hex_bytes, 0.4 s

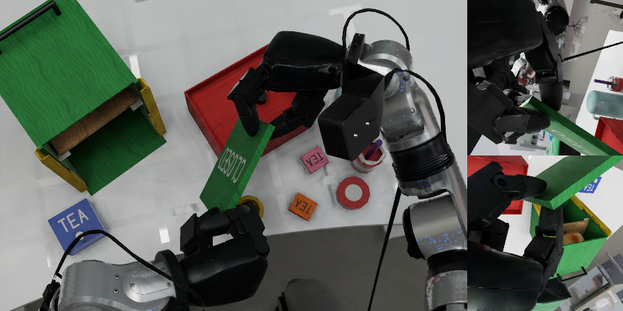R 32 693 199, -37 72 -58, -92 -25 29, 8, tips -7 80 126, -3 96 125, -47 46 60. L -12 705 104, -1 48 88, -91 -36 19, 7, tips 4 -78 124, 4 -91 130, -43 -44 60. Camera 951, 0 97 24, 100 0 0

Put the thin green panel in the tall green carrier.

8017FD803800800800A758008008008008008008008008007F88027FF7FD7FD7F6FFF800800800800800800800800800
